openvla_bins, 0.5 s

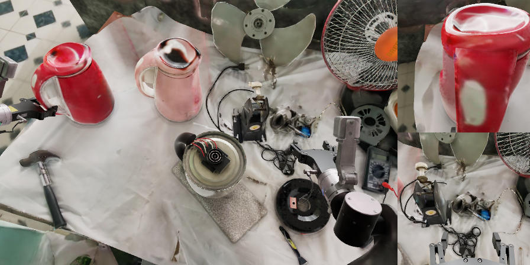R 283 33 747, 2 -48 87, 100 4 0, 71. L -460 -81 900, 37 -24 90, 85 47 -22, 36. Camera 901, 0 -42 -91

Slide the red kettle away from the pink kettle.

128 128 128 128 128 128 255 106 137 123 128 132 136 0
